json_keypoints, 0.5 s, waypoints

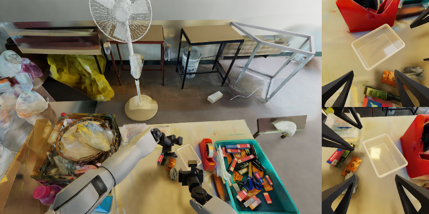R 398 -96 92, 75 3 -66, 2 -100 -3, 83. L 517 -35 92, -11 -64 -76, -99 15 1, 84. Base. Camera 159 60 961, 63 0 -78, -1 -100 0
{"right": {"points": [308.6, -99.9, 171.6, 397.4, -44.6, 93.5, 399.5, -147.6, 90.8]}, "left": {"points": [530.0, 41.5, 183.2, 465.9, -27.5, 92.7, 568.4, -43.2, 91.4]}, "base": [0.0, 0.0, 0.000]}

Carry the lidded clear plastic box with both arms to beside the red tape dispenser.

{"right": {"points": [310.0, -111.3, 203.6, 396.5, -49.1, 125.6, 403.7, -158.9, 123.7]}, "left": {"points": [530.7, 44.9, 214.0, 463.5, -23.8, 123.5, 572.2, -40.8, 122.5]}, "base": [-0.3, 0.0, 0.000]}
